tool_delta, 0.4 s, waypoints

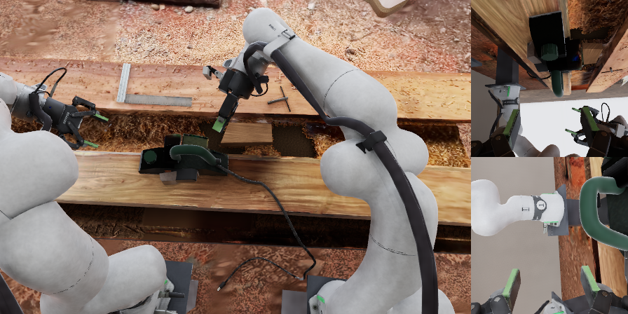R -38 867 408, -46 36 -81, 5 92 39, 73. L -379 894 407, 78 60 -16, 21 -2 98, 73. Camera 1112, 1 94 35, 100 -1 0

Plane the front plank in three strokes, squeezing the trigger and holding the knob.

done
